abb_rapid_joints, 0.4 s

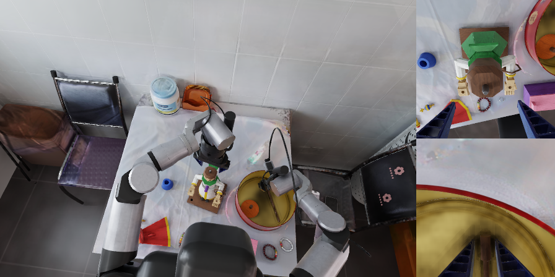R joints -66 -54 79 -68 -80 42 -77, 502 -272 21, 35 13 -93, 34 -94 0, 26. L joints -114 29 -85 -53 111 92 54, 440 12 300, 0 0 -100, -26 -97 0, 75. Camera 28 0 1264, 49 3 -87, 11 -99 2
T_ROB_R: MoveAbsJ [-66.2,-54.5,79.4,-67.8,-80.3,41.7,-76.6], vmax, fine, tool0;
T_ROB_R: g_MoveTo 25.6;
T_ROB_L: MoveAbsJ [-114.2,29.2,-84.9,-52.5,111.4,91.7,54.2], vmax, fine, tool0;
T_ROB_L: g_MoveTo 74.6;

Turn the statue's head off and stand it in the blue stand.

T_ROB_R: MoveAbsJ [-67.9,-57.5,79.1,-72.3,-80.1,43.9,-74.6], vmax, fine, tool0;
T_ROB_R: g_MoveTo 26.2;
T_ROB_L: MoveAbsJ [-112.7,28.6,-86.1,-53.6,110.7,89.5,52.2], vmax, fine, tool0;
T_ROB_L: g_MoveTo 74.5;
